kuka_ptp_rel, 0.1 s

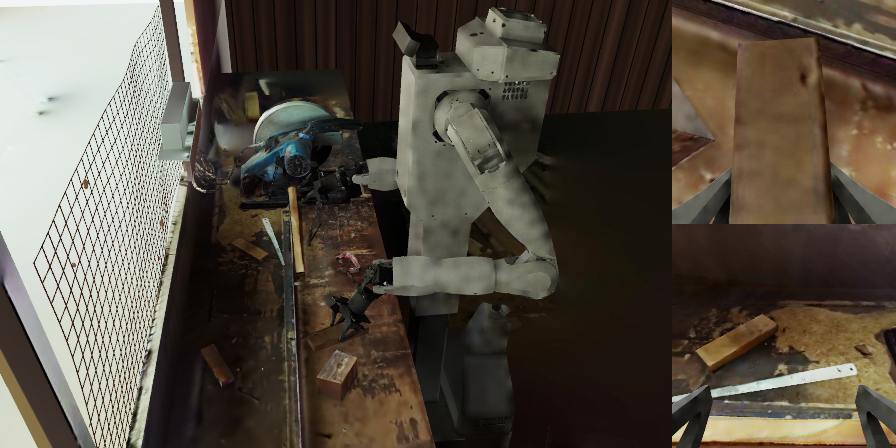R joints 31 -3 -2 125 -3 -26 0, 445 -235 175, 93 0 -38, 0 -100 0, 89. L joints -32 24 2 -120 52 42 -39, 375 352 64, 57 19 -80, 32 -95 0, 53. Camera 515 1646 1337, -9 -82 -56, -99 10 0

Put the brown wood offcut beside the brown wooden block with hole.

R: GRIP(88.9)
L: PTP_REL {A1 0.11, A2 0.12, A3 -0.51, A4 1.33, A5 -0.57, A6 -1.22, A7 0.88}
L: GRIP(12.4)
